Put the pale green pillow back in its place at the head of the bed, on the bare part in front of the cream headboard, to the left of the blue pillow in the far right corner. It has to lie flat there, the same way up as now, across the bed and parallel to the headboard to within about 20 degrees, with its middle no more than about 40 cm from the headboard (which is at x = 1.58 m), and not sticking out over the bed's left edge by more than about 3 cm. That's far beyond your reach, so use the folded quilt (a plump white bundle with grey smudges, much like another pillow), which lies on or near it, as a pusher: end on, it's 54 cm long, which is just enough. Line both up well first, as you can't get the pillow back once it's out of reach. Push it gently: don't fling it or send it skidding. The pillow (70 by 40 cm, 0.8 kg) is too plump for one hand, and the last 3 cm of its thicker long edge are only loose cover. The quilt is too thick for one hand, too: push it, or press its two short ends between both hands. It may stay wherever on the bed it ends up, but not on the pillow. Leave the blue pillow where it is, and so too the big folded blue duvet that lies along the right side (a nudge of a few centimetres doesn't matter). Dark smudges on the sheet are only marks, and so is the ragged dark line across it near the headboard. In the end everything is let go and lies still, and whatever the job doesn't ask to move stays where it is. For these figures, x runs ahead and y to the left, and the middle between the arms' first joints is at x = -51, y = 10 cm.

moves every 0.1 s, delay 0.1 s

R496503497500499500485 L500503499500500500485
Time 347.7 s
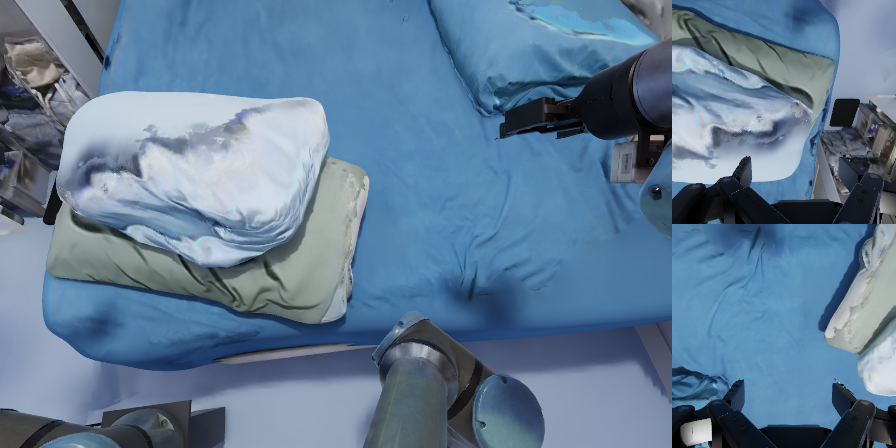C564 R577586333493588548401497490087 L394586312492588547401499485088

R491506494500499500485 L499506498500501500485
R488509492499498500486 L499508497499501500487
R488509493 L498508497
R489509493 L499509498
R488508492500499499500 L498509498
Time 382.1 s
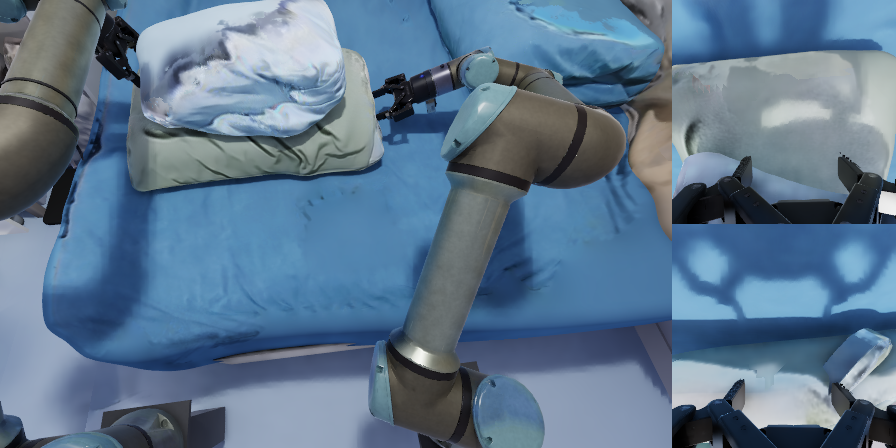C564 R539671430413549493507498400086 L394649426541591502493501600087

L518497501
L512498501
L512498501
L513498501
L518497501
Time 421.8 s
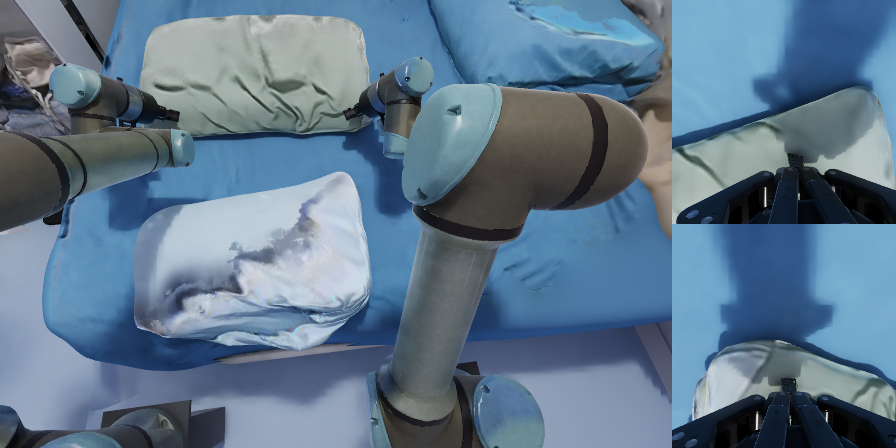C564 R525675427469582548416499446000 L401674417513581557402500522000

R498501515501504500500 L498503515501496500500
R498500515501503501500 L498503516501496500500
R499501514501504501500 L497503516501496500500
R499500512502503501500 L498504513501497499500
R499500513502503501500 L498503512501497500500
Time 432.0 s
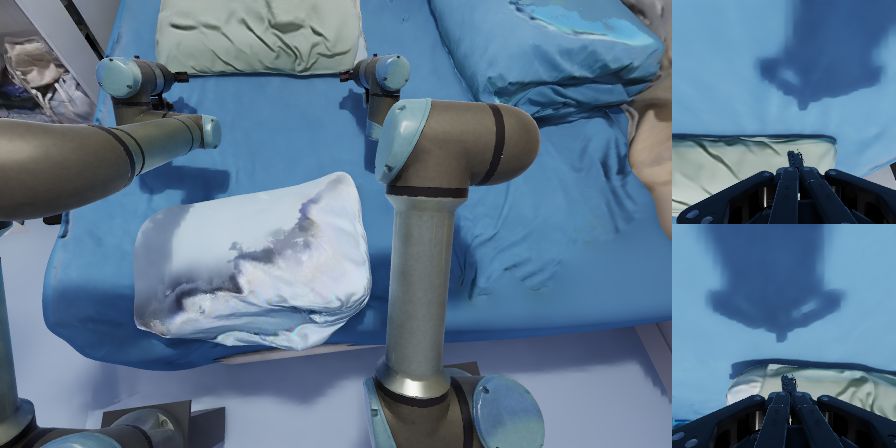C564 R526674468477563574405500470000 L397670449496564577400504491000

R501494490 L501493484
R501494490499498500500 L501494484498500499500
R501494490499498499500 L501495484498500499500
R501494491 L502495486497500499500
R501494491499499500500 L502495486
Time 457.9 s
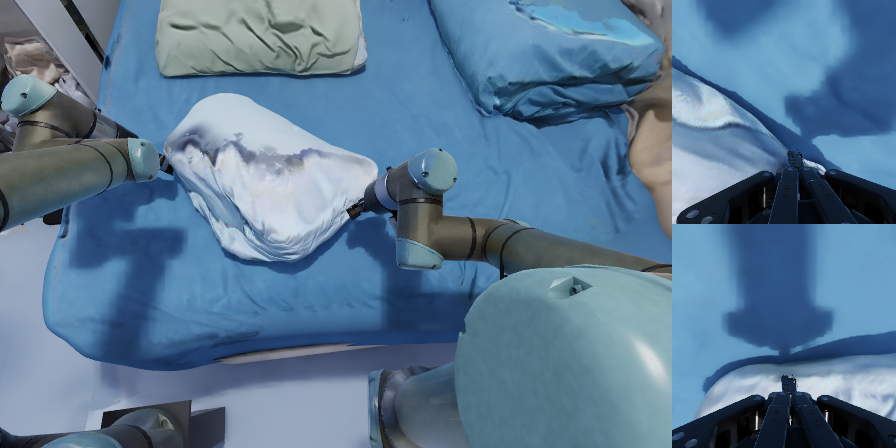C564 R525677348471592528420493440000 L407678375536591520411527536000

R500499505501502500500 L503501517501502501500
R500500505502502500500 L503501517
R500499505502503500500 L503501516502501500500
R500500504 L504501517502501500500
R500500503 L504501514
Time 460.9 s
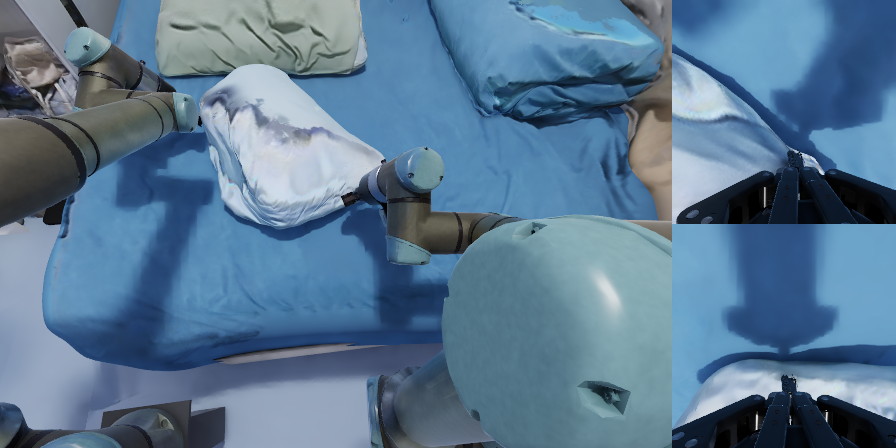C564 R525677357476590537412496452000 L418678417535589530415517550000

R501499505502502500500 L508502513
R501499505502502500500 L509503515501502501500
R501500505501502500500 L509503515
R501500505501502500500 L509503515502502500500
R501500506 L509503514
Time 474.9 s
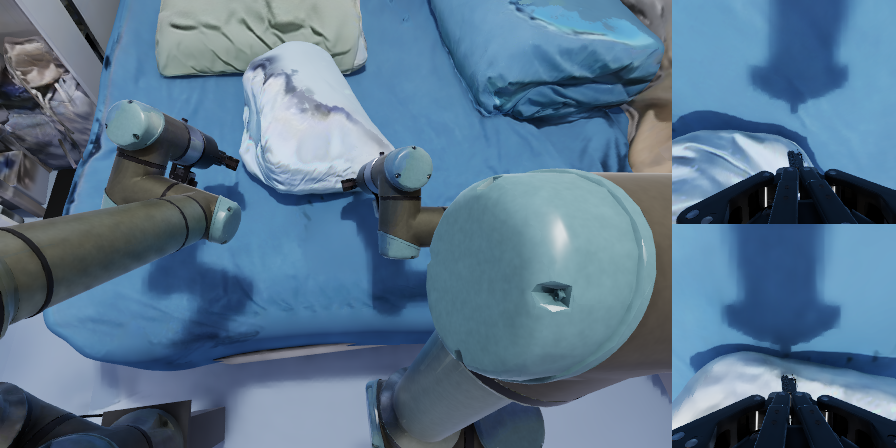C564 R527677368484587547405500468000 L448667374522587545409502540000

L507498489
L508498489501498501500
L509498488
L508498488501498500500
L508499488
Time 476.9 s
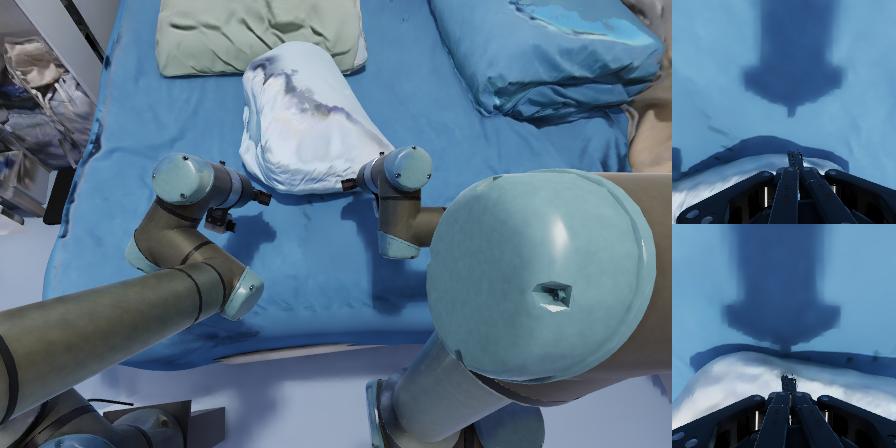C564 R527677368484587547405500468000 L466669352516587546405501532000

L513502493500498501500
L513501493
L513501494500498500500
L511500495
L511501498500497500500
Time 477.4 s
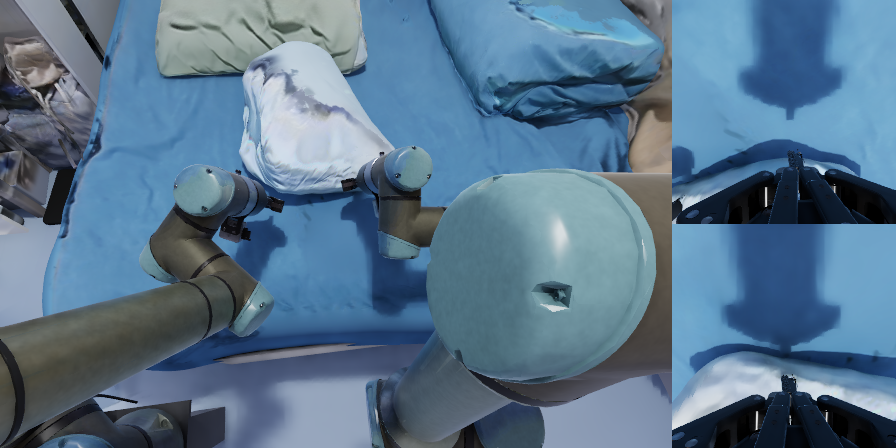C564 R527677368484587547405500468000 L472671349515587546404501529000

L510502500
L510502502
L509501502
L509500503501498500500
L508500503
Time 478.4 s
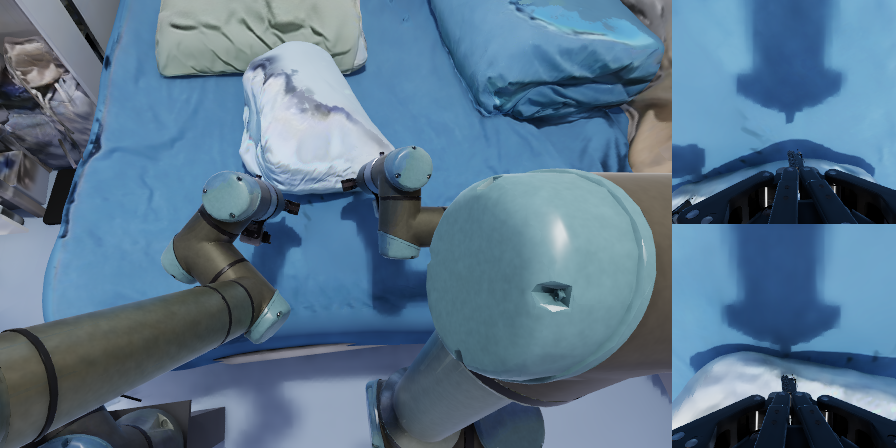C564 R527677368484587547405500468000 L480672349513587547403500526000

L504499502
L504499502
L503500502
L503499502501499500500
L503499502
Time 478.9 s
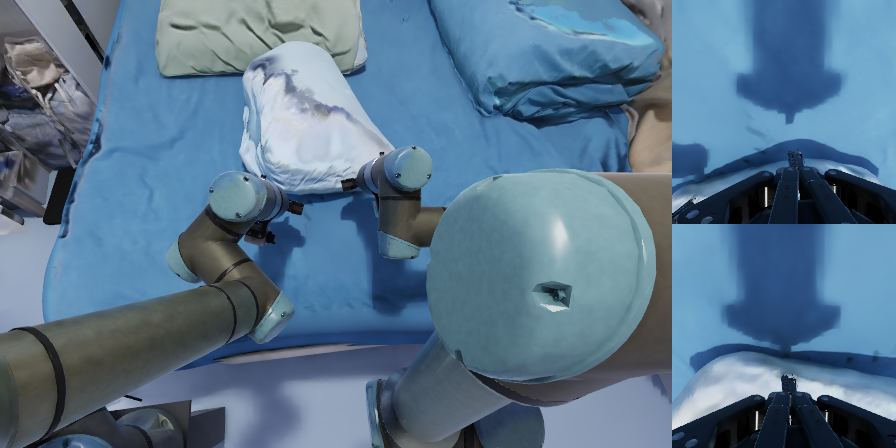C564 R527677368484587547405500468000 L482673349512588547403500525000

L503499502
L502499502
L503499502
L503499502500499500500
L503499502
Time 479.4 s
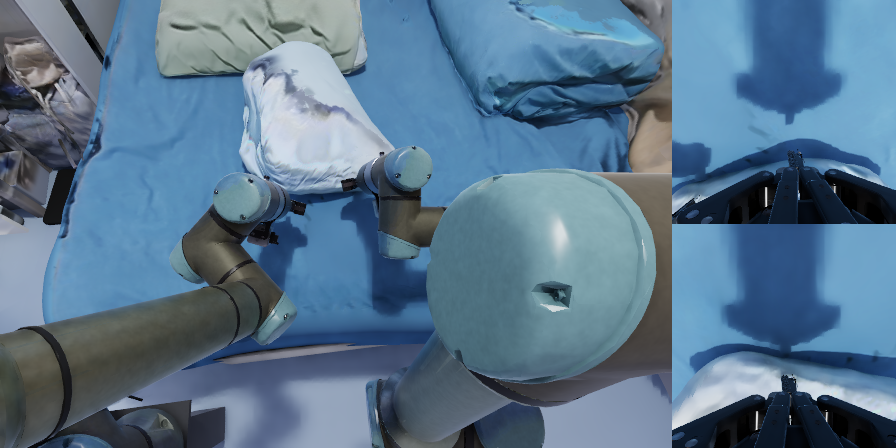C564 R527677368484587547405500468000 L483673349512587547403500525000

L502499502
L502499502
L502499502
L503499502
L501499502
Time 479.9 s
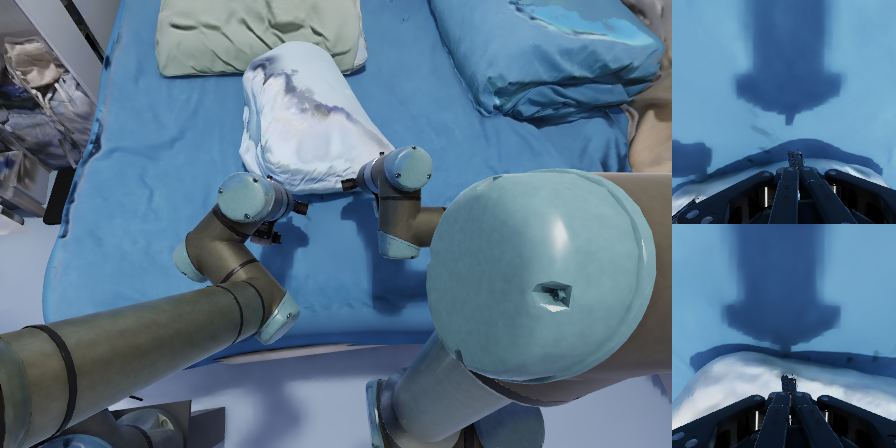C564 R527677368484587547405500468000 L484673349512588547403500524000

L500499502
L500498502
L500498502
L500499502
hold
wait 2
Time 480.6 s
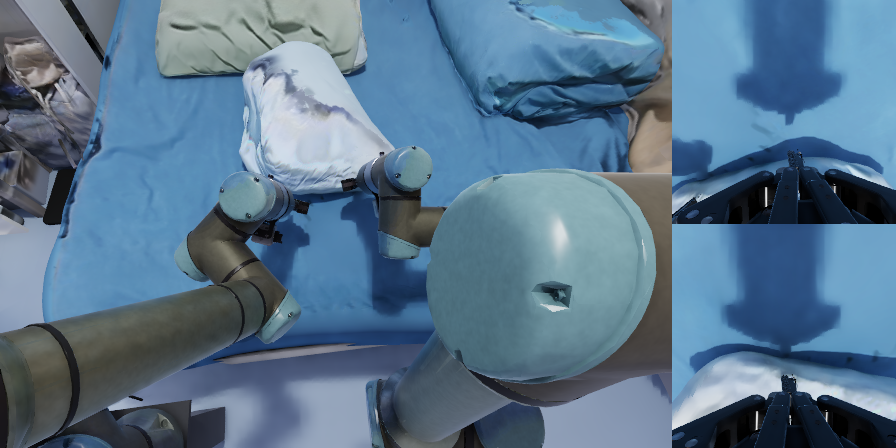C564 R527677368484587547405500468000 L484673349512587547403500524000

hold
R500500498 L498499506501499500500
R500500497501500500500 L497499511
R501500495502500501500 L496500516502499499500
R501499496 L497500514
R501500496502500501500 L497500511
R500499498 L498500509501500500500
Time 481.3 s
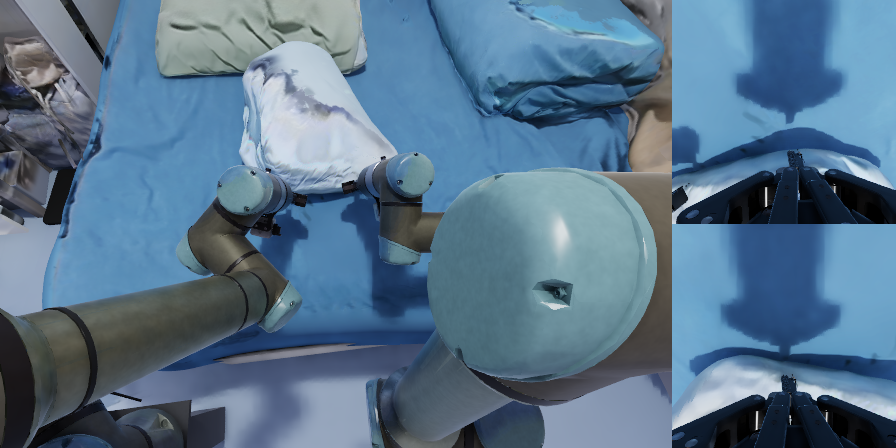C564 R527677367483586549405500468000 L483673355512586549403500523000

R499500504502500500500 L497501511502499500500
R498500510502500501500 L497501514
R497500515 L496500516502499500500
R496500515502500501500 L496500516502500499500
R497500514 L497500514
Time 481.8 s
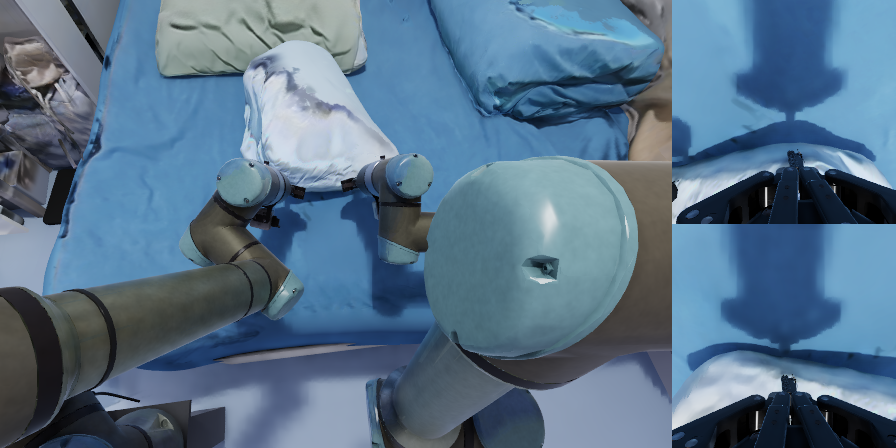C564 R527677370482584552405500468000 L482673360511585552402500522000

R497500513502500501500 L497500514502499499500
R497500514502500501500 L497500515502499500500
R496500516503500501500 L496500516503499500500
R496500517 L497500516503500500500
R496500516503500501500 L497500516503499499500
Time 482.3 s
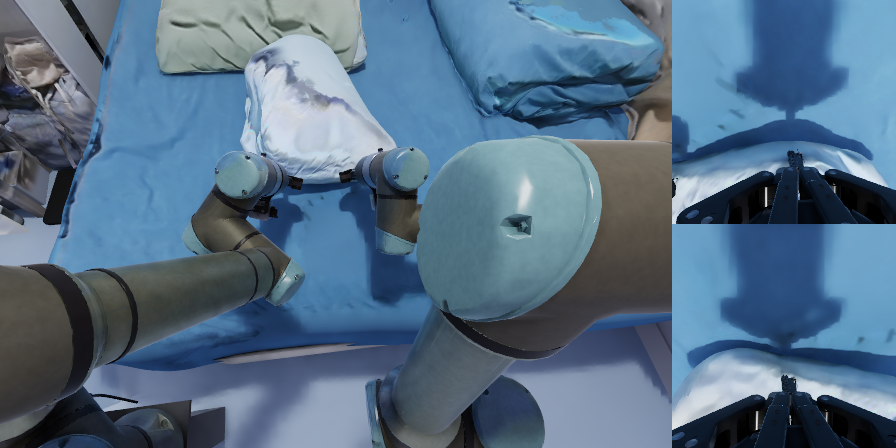C564 R525677377482582554405500468000 L480673367512583555402500521000

R496500516 L497499517
R495500516503500501500 L496500517502499499500
R496500515 L497500515
R496501515502500501500 L497501514503500500500
R496501515502500501500 L497499515503499500500
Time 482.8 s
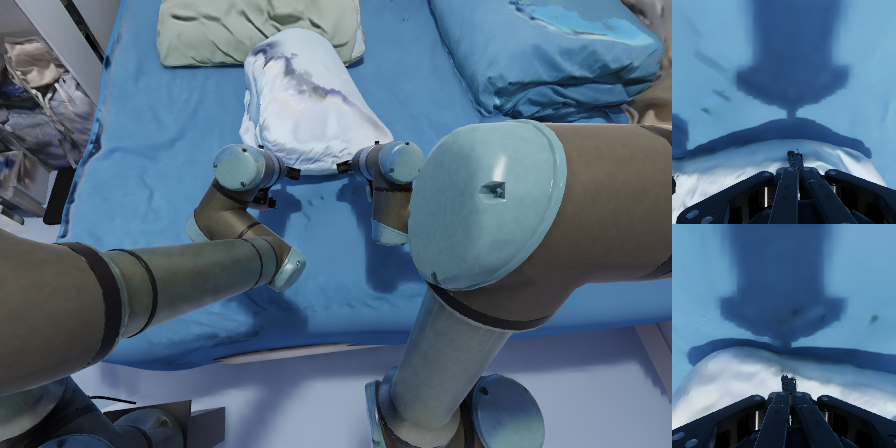C564 R524677384481580558405500468000 L479673374512581558402500520000

R495501516503499501500 L496500516503499500500
R496501515 L496500517502499499500
R496500516502500501500 L496500516502500499500
R496500516502500501500 L497500516503500499500
R495500516 L497500516
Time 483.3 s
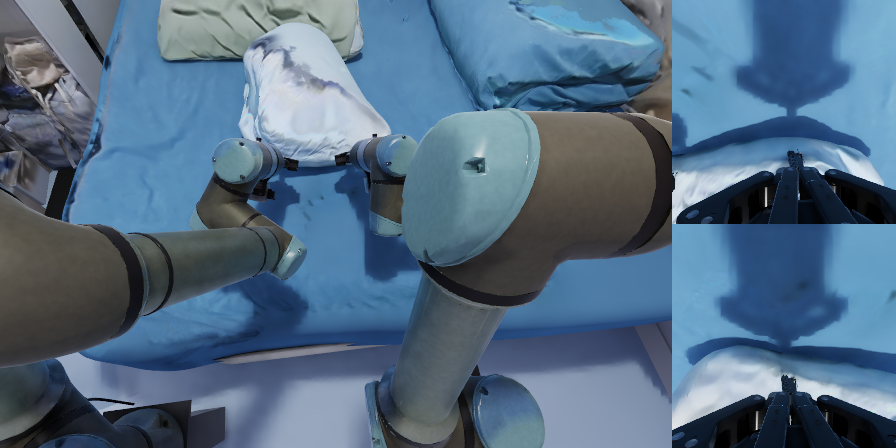C564 R522677391480577560405500468000 L477673382512578561402500519000

R496500515502500501500 L497500515502499500500
R495500515502500501500 L497500515502499500500
R496500515503500501500 L496500515503499500500
R495500516 L496500516
R496500516502500501500 L496500516502499499500
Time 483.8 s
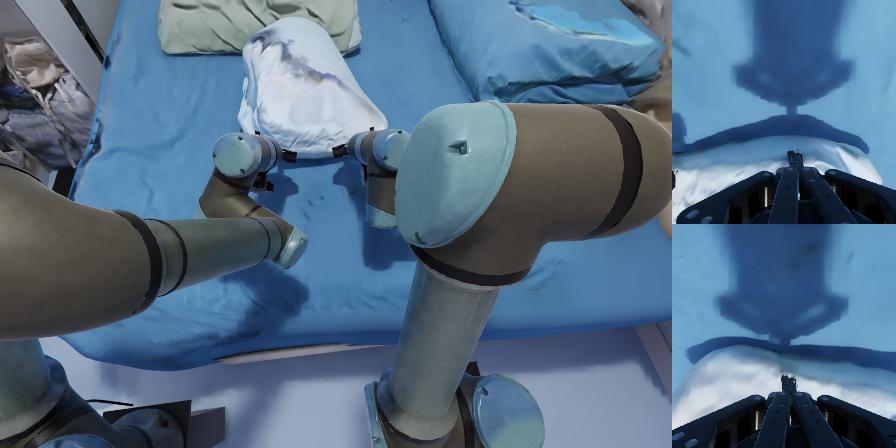C564 R521677398479575563405500468000 L475673389512576564402500518000

R495501516502500501500 L497501516502499499500
R496501516503500501500 L497501516503499499500
R495500516 L497500516
R496500515502500501500 L496500515502500500500
R496500515502500501500 L496500515502500500500
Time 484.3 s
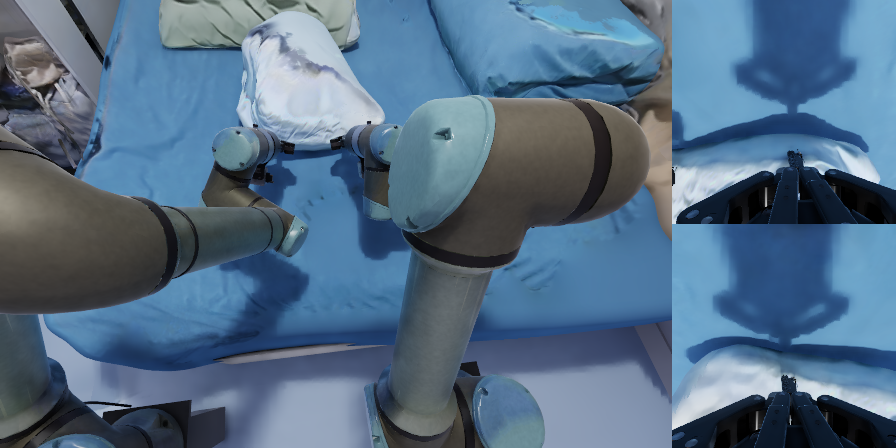C564 R519677406478572566405500468000 L474673396512573567401500517000

R496501515503500501500 L497500515503499500500
R496500516 L497500516
R495500516502499501500 L496500516502499499500
R496500516502499501500 L496501516502500499500
R495501516503500501500 L497501516503499499500
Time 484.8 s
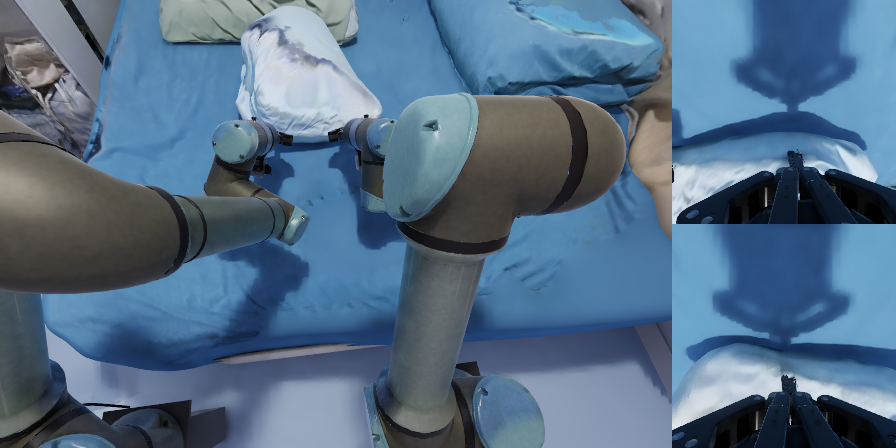C564 R518677413477569568405500468000 L472673403511571570401500516000

R497500516 L497500516
R496500515502500501500 L496500515502499500500
R497500514 L496500513502500500500
R496501512502500501500 L497501512
R498501512 L498500511502500500500
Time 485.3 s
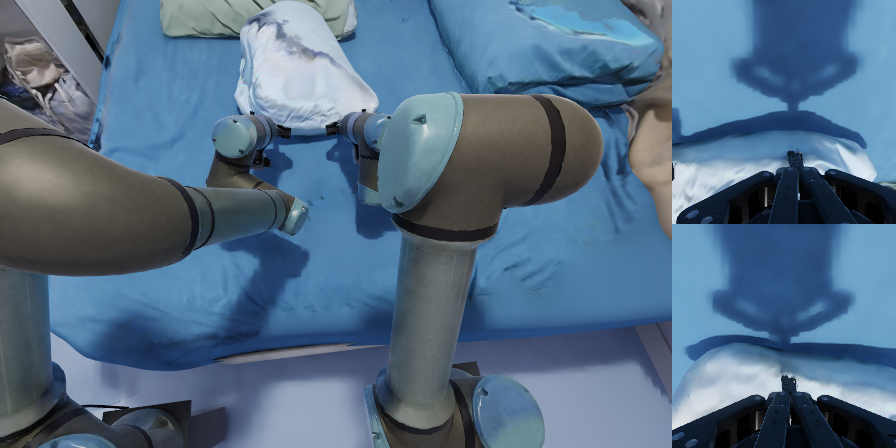C564 R516677419476567570405500468000 L471673410511568572401500515000

R498501510502500501500 L498500510
R498500509 L498500509502499500500
R497500508 L498500508
R498500508501500500500 L499501507
R498501507 L499501507501500499500
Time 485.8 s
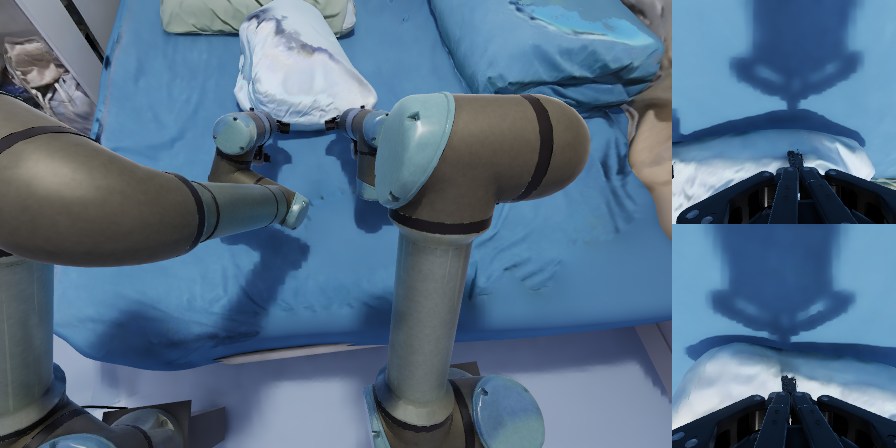C564 R515677424475565572405500468000 L470673414510566574401500514000

R498500506 L499501506
R498500506501500500500 L499500505
R499500505 L499500505
R499501504 L499501504501500500500
R499500504 L499501504
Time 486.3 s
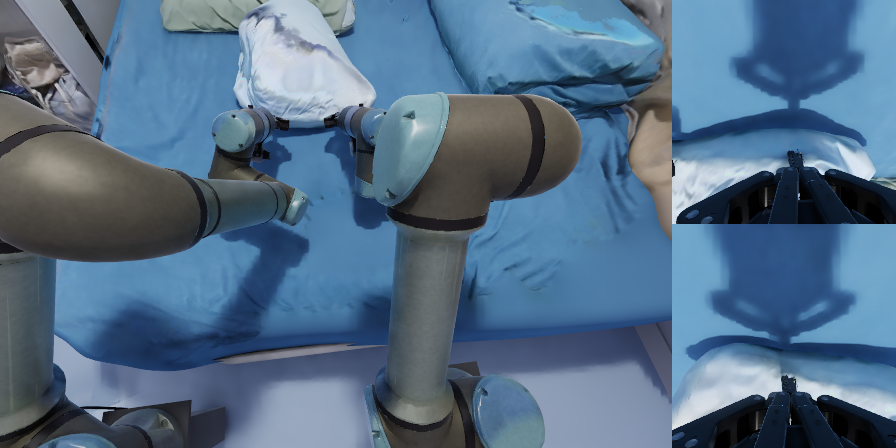C564 R515677426475564573405500468000 L469673417511565575401500514000

R499501504501500501500 L499500503
R498500503 L499501503
R498500503 L499501503
R499500503 L500501503
R499501503 L500500503
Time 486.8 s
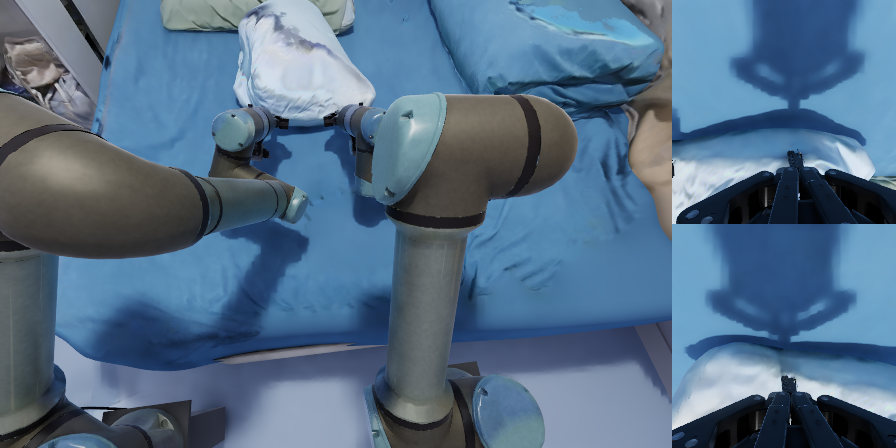C564 R514677428475563574405500468000 L469673419511565575401500514000

R499501503 L500500502501499500500
R499500503 L499501503
R499500503 L499501503
R499500502 L500501503
R499501502 L500500502
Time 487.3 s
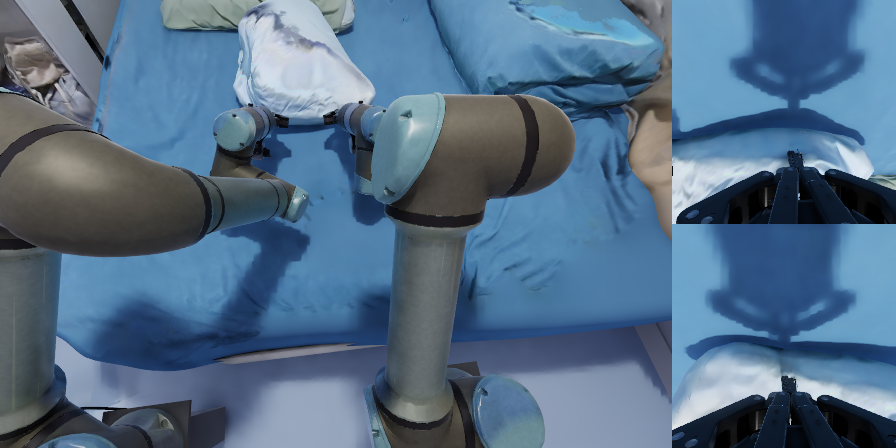C564 R514677429475563574405500468000 L469673420510564576401500513000

R498501502501500500500 L500501502
R498501503 L499501502
R499500502
hold
hold
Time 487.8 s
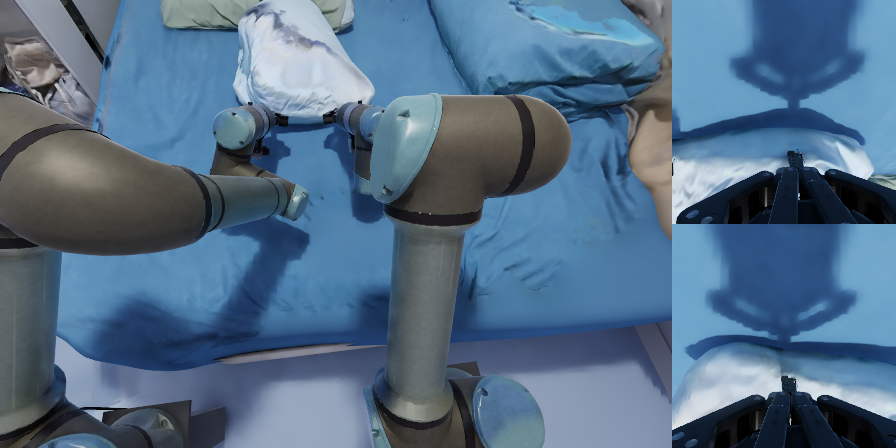C564 R514677430475562574405500468000 L469673421510564576401500513000

hold
R499500505 L499500506501500500500
R498500510501500501500 L498500512502500500500
R497500514502500501500 L497500516503500500500
R496501514503500501500 L497500516503500500500
R497500512 L497499514
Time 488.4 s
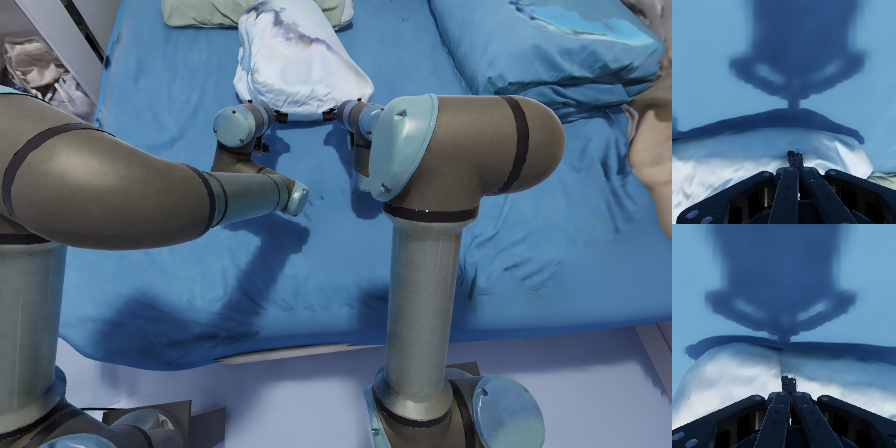C564 R513677434475561575405500468000 L468673425510562578401500513000

R497500513502500501500 L497499515502499499500
R497500514 L497500515503499499500
R496501516502500501500 L497500516503499499500
R496500516503500501500 L497500516503499500500
R496500516503500501500 L497499516
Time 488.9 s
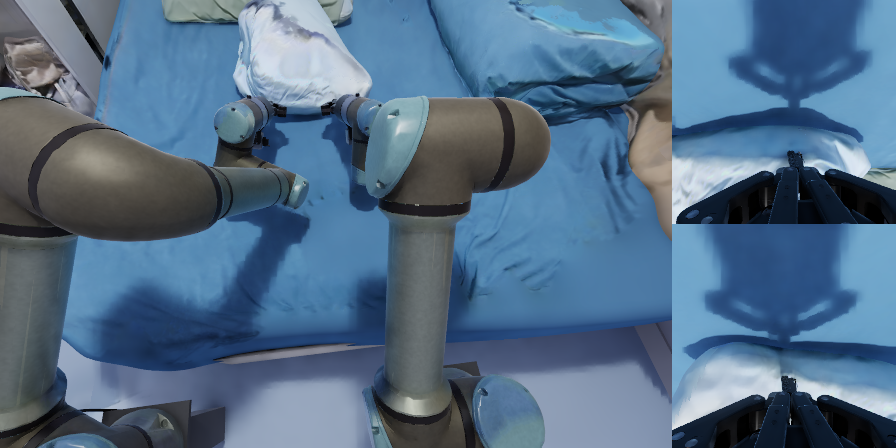C564 R512677440474558577405500468000 L467673432510559580401500512000

R496500516 L497500516502499500500
R496500516502500501500 L496499516503500500500
R496500515 L497500515
R496500515503500501500 L497500515503500500500
R496500515 L497500515
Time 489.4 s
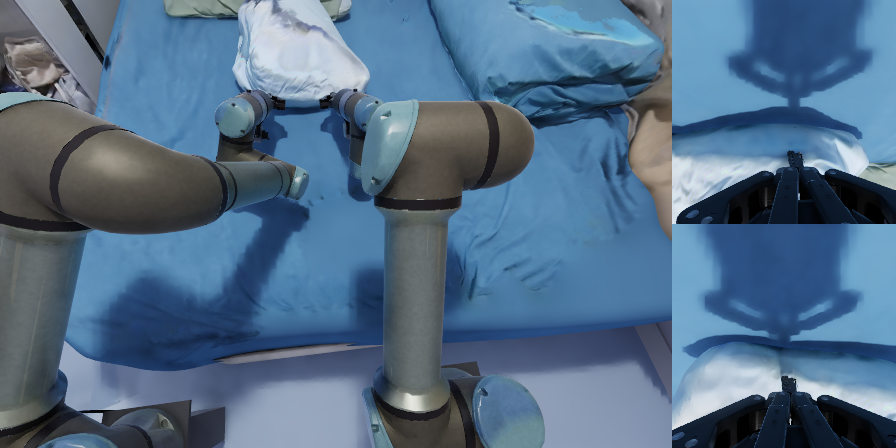C564 R511677447473555579405500468000 L465673439509556582401500512000

R496501516503500501500 L497500516503499500500
R496500516 L496500516
R496501516503500501500 L496500516503499499500
R495500516 L496500516
R496500516503500501500 L497500516503499499500
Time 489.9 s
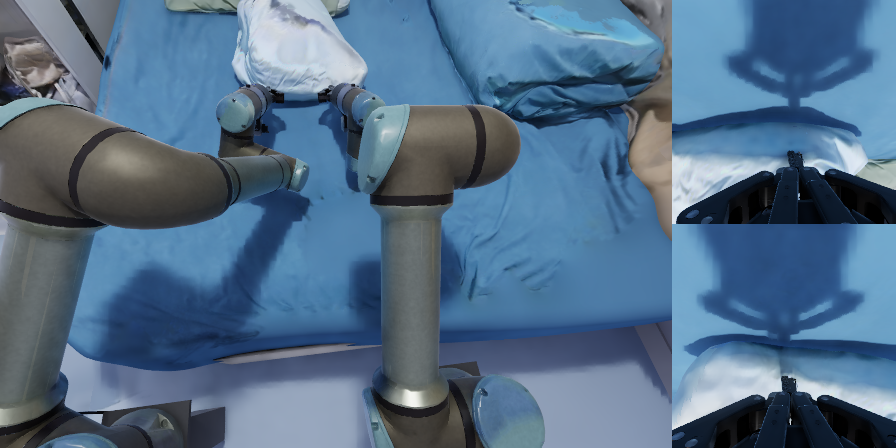C564 R509677455473552581405500468000 L464673446509553584401500511000

R496500514 L497500515
R496500514502500501500 L497500515503499500500
R496500515502499501500 L497500516
R496500516503499501500 L497500516503499500500
R496501516 L496500516
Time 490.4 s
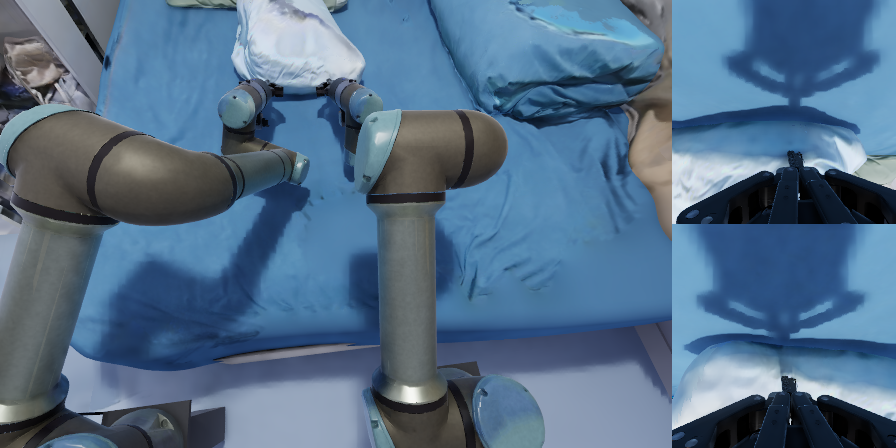C564 R508677462472548583405500468000 L463673453508550587400500509000

R497500516502500501500 L497500516503499500500
R497500516502500501500 L496500516
R496501516503500501500 L497500516503499500500
R496501515 L496500514
R496501515 L497500515
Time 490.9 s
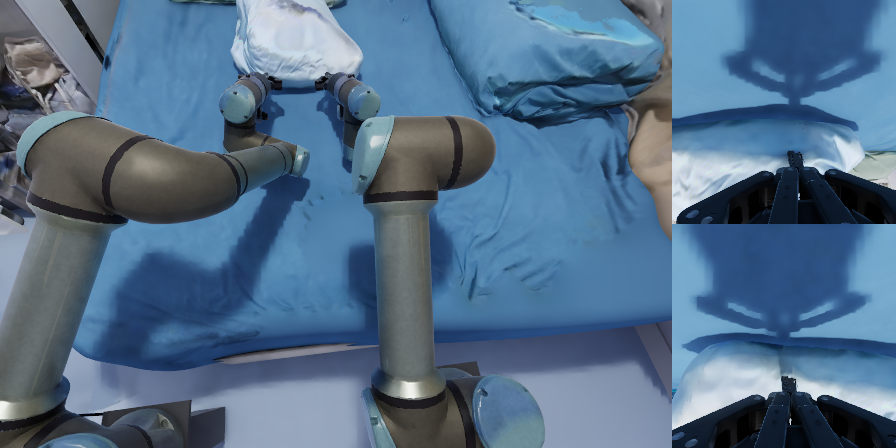C564 R507677469471545585405500468000 L461673461507546588400500508000

R497500515 L497500515
R496500516 L497500516501500500500
R496500515 L497500516
R496501515 L496500516
R496501516 L497500516
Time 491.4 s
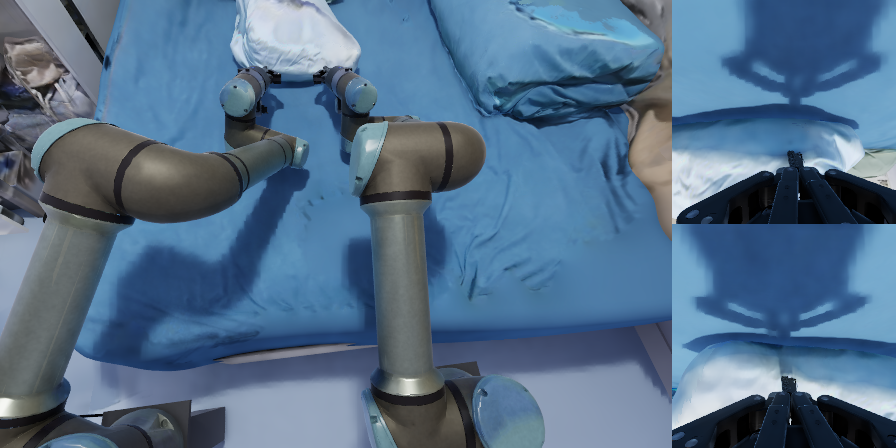C564 R505677476471544585405500468000 L460673468507545589400500508000

R496501516 L497501516501500500500
R496500514 L497501515
R497500514 L497501514
R496501515 L497500514
R496501516 L497500516
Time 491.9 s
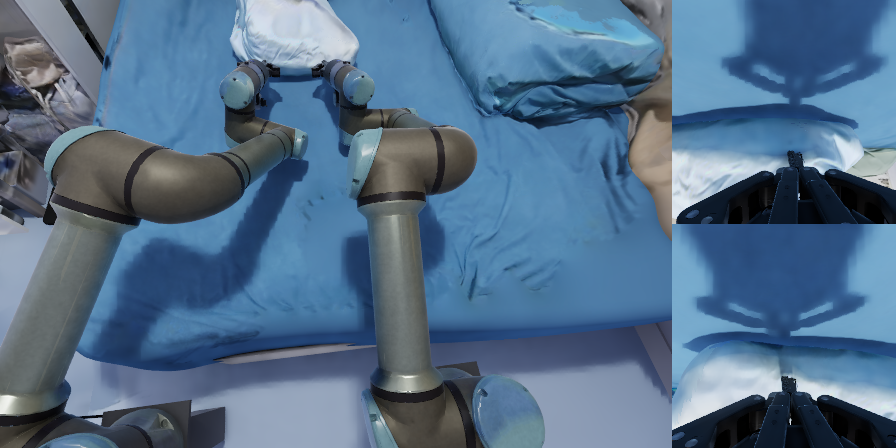C564 R504677483471544585405500468000 L458673475507544590400500508000

R496501516 L496500516
R496500516 L496500516
R496501516 L497501516
R496501515 L497501516
R497501514 L497501514
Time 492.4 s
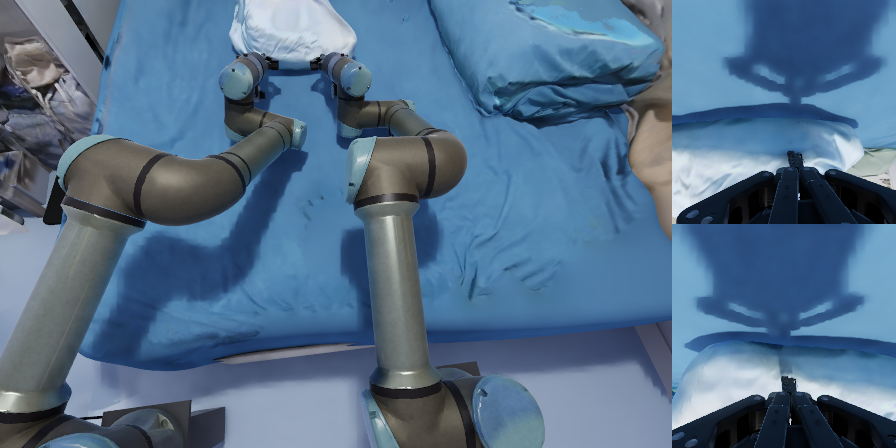C564 R502677491471544585405500468000 L457673482507544590400500508000

R497501513 L497500512
R497501512 L498500511
R497501511 L498500510
R497500509 L498501509
R497500508 L498501508
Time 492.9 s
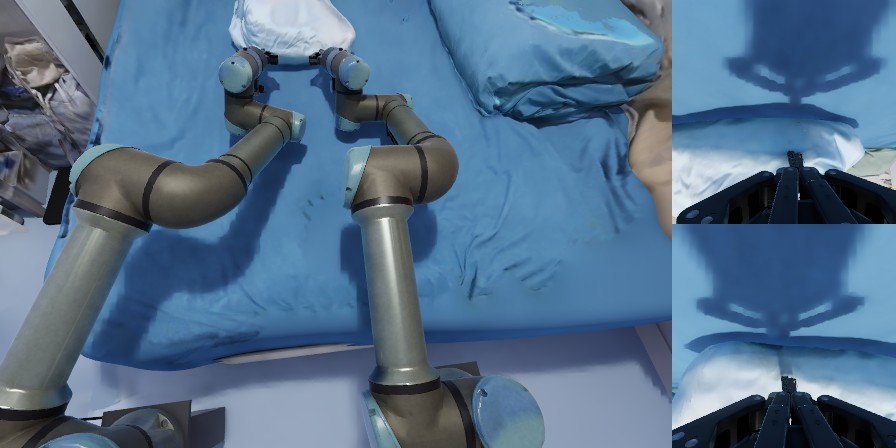C564 R501677497471544585405500468000 L456673488507544590400500508000

R498501508 L498501508
R498501507 L498500507
R498501506 L499500506
R498500506 L499500505
R498501505 L499501505
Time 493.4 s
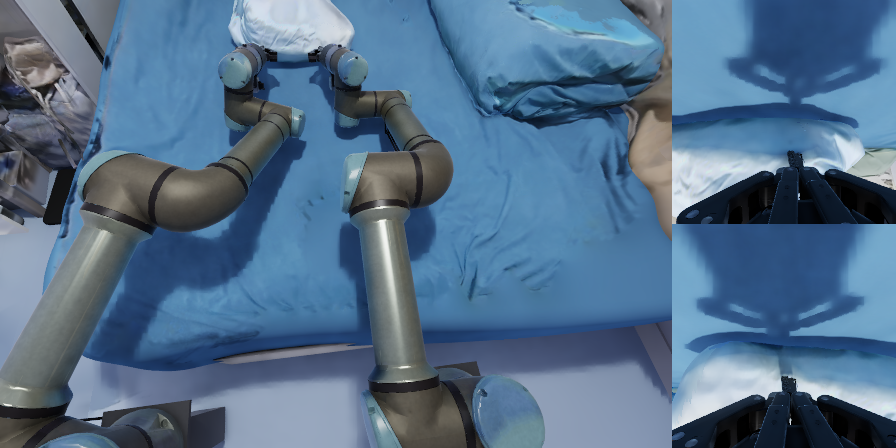C564 R501677500471544585405500468000 L455673491507544590400500508000

R498501505 L499501504
R498501504 L499501504
R498500504 L499500503
R499500503 L499501503
R499500503 L499500503
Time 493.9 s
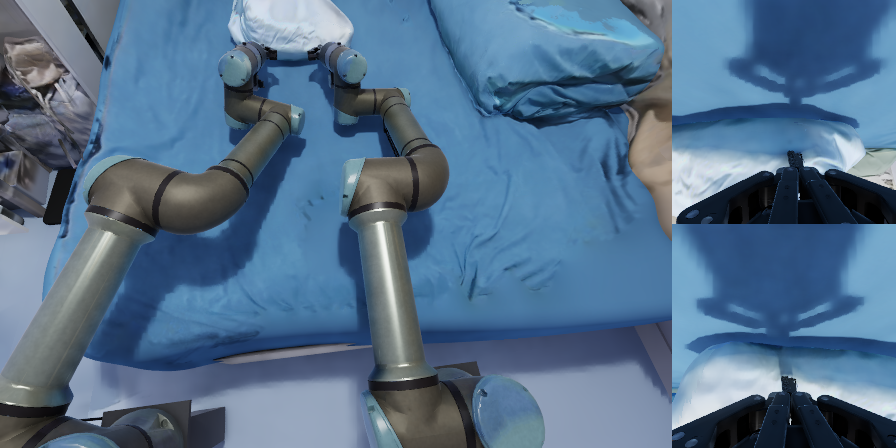C564 R500677502471544585405500468000 L455673493507544590400500508000

R499500503 L499500503
R499500502 L499500503
R499501502 L500501502
R499501502 L500501502
R498501503 L500500502
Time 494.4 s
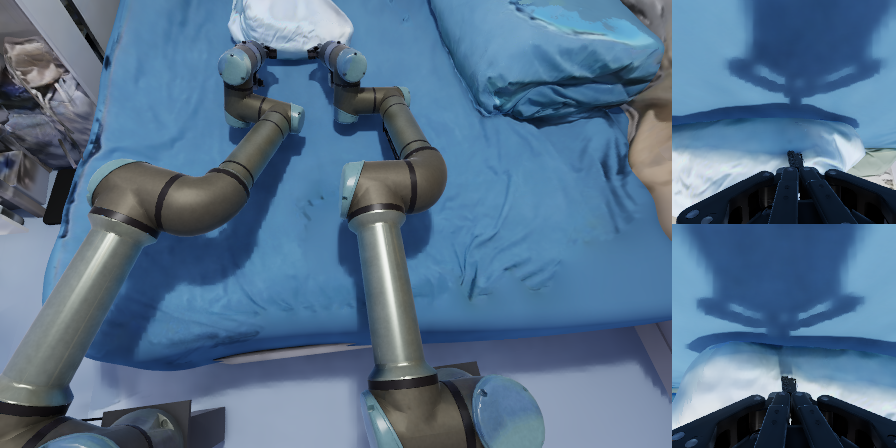C564 R500677503471544585405500468000 L455673494507544590400500508000

R498500503 L499500503
R498500503 L499500503
R499500502 L499501503
R499501502 L500501502
R499501502 L500501502
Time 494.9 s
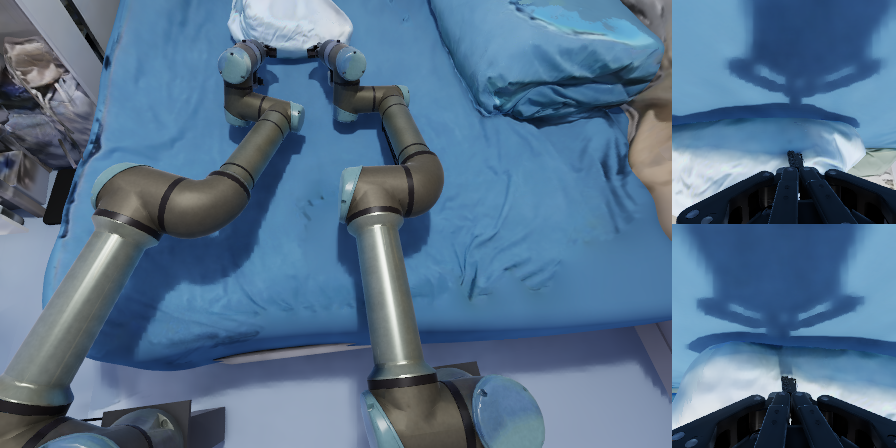C564 R500677505471544585405500468000 L454673495507544590400500508000

hold
hold
hold
hold
hold
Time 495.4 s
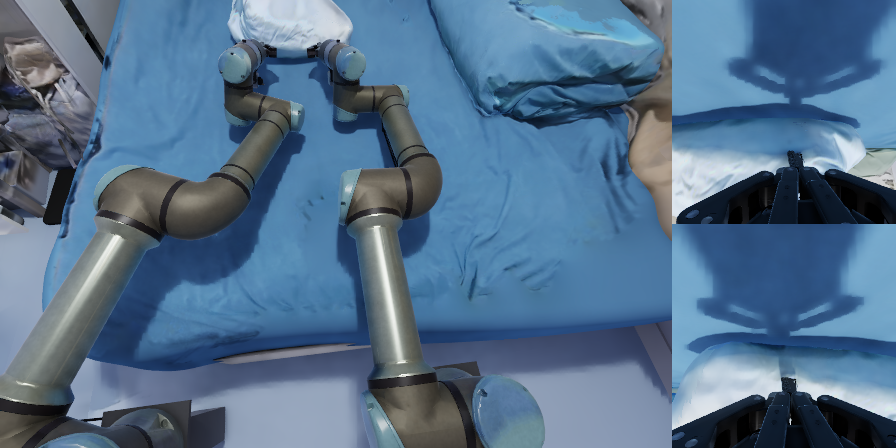C564 R500677505471544585405500468000 L454673496507544590400500508000

hold
hold
hold
R502498494500501500500 L499498494
R504496489 L498496488500498500500
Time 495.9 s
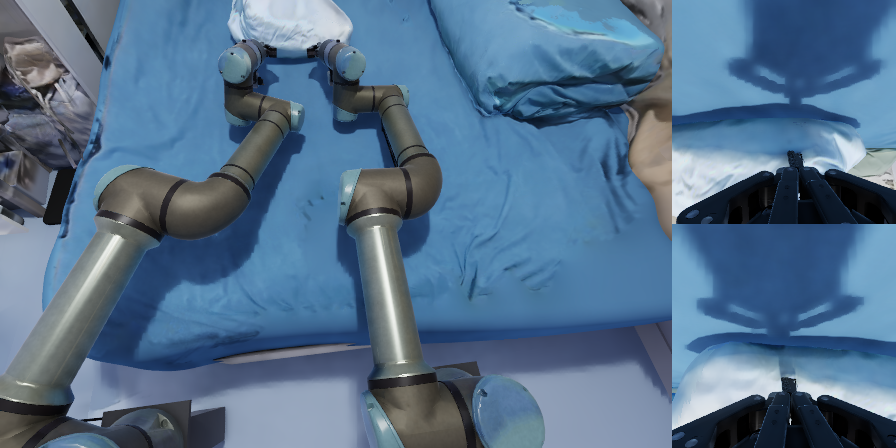C564 R500678505471545585405500468000 L454673496507544589400500508000

R506492485499502500500 L498492484
R506489487500502500500 L499489485500498499500
R507491486499503500500 L499491485499498499500
R506490486 L499491485
R505491488500502500500 L500492487499498500500
